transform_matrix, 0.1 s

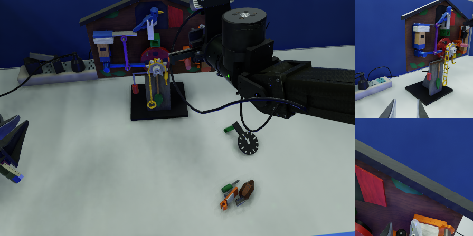R 508 -70 266, 95 26 -19, 27 -96 3, 15. L 364 270 188, 79 -60 14, -61 -80 0, 19. Camera -43 22 618, 68 -6 -73, -9 -100 0
right matrix: 0.173 0.266 0.948 0.508 0.078 -0.963 0.256 -0.070 0.982 0.030 -0.188 0.266; gripper: 0.015
left matrix: -0.115 -0.607 0.787 0.364 0.082 -0.795 -0.601 0.270 0.990 -0.005 0.141 0.188; gripper: 0.019

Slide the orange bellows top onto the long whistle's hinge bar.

right matrix: 0.171 0.266 0.949 0.504 0.077 -0.963 0.257 -0.071 0.982 0.029 -0.186 0.267; gripper: 0.014
left matrix: -0.057 -0.619 0.783 0.374 0.110 -0.784 -0.611 0.261 0.992 0.051 0.113 0.183; gripper: 0.023
